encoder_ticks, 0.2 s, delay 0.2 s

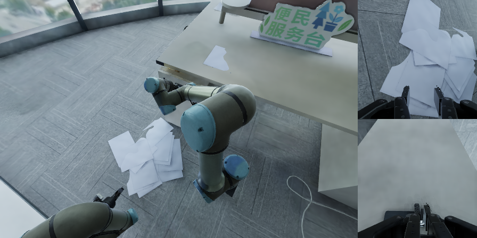R joints 66 -74 114 -157 -128 51, 536 -575 606, 7 -71 -71, 99 11 -1, 9. L joints 69 -28 122 -211 -117 160, 511 120 235, 21 -57 -79, -19 -82 54, 40. Camera 114 -1 1365, 30 -43 -85, -83 -56 0
2799,1209,3341,265,588,2630,9,2837,1732,3433,-356,714,3873,40

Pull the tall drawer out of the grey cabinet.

2826,1197,3352,286,575,2663,0,2837,1732,3433,-356,714,3873,40
